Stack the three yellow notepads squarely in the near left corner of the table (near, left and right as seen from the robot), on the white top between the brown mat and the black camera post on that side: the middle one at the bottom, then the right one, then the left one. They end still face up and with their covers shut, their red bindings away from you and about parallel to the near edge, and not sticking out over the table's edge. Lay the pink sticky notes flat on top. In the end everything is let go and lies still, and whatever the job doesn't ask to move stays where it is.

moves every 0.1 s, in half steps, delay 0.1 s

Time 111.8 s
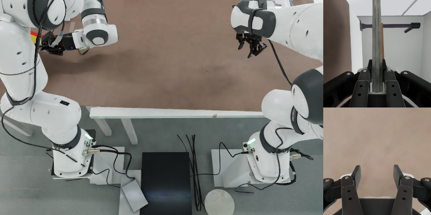C564 R589708416500600500558500418055e591593306 L360698420402500479500400501019e413600372

L407496488502478498490
L424496491502482498490
L420498491502482498490
L416500492500484500490
L407502490500482500490
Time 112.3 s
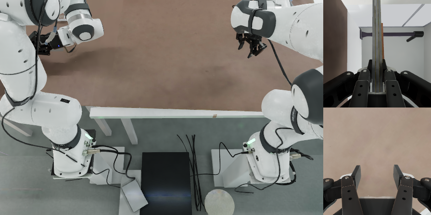C564 R589708416500600500558500418055e591593306 L346698417405501468499400500019e408600373

L424504491500486500490
L419504489500484500490
L415504490500484502490
L405502490500484502490
L422504491500486502490
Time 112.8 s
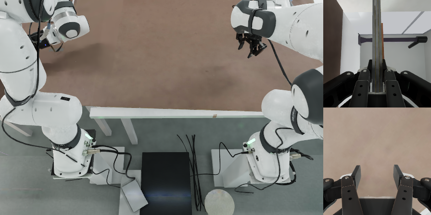C564 R589708416500600500558500418055e591593306 L332698415409501459499400500019e404601375

L417504490500486500490
L415504490500486500490
L405502488502486500490
L422502491502488500490
L417508490500490500490
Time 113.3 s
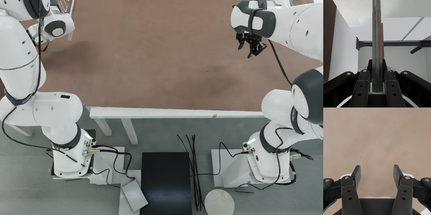C564 R589708416500600500558500418055e591593306 L317698412413501451499400500019e399603378

L413512490500490498490
L418514492500490498490
L416526492500490494490
L416534494500492490490
L436528499500494492490
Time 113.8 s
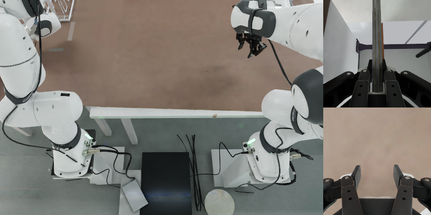C564 R589708416500600500558500418055e591593306 L303700410416503446496400500019e394605381

L444536500500496490490
L454538502500498490490
L460536504500500490490
L462534502500500490490
L462530502502500490490
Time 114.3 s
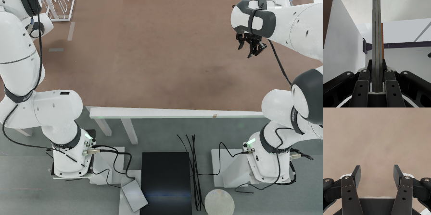C564 R589708416500600500558500418055e591593306 L295707410418509444489401501019e390608384

L464526502502500492490
L466520499502500494490
L470516499
L474516499502498496490
L474516499502498496490
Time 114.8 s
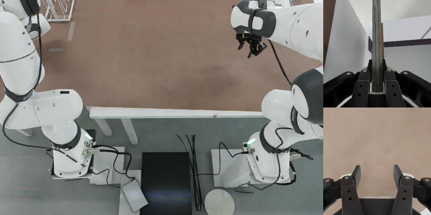C564 R589708416500600500558500418055e591593306 L292711410418513445484401501019e388610385

L472516499502498494490
L474516499
L478510497
L482506497
L484504497
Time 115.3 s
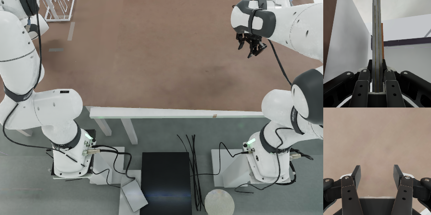C564 R589708416500600500558500418055e591593306 L290714410418515444481402501019e386611385

L486504499
L486504497
L488504497
L490502498
L496502500
hold
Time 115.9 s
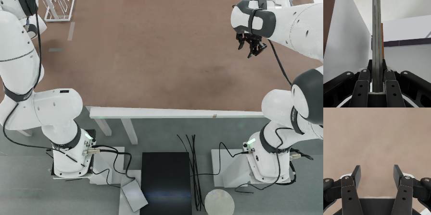C564 R589708416500600500558500418055e591593306 L288714410419516444481402500019e386611385

hold
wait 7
L502504498500500498490
L502508498500500496490
L502514498500500490490
L504518498499500486490
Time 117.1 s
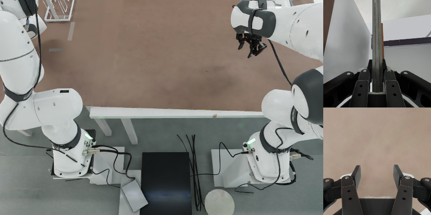C564 R589708416500600500558500418055e591593306 L288714410419516444480402500019e385611386

L504524496499500482490
L506526494501500478490
L508528492501498476490
L512526489503496474490
L514524489503496476490
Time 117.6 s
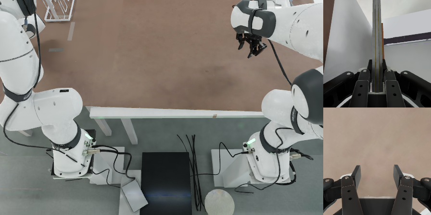C564 R589708416500600500558500418055e591593306 L287716411419521445473404503019e384611385

L516526489505496472490
L514526489507494472490
L514526489507494474490
L514524489507494478490
L516526489507494480490
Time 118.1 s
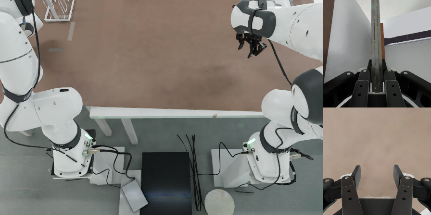C564 R589708416500600500558500418055e591593306 L287717411420525445467406505019e384610384

L516530489507494478514
L517532487507494476513
L517534487507494468524
L511526487505496468516
L510510490503498472514
